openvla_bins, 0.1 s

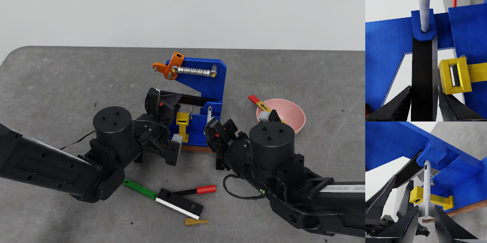R 54 22 624, -48 -39 79, 50 62 61, 16. L -14 -41 672, 59 -56 58, -12 65 75, 29. Camera 618, 0 -67 -74

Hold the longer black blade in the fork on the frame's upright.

128 126 130 128 128 128 0 128 128 128 128 128 128 0
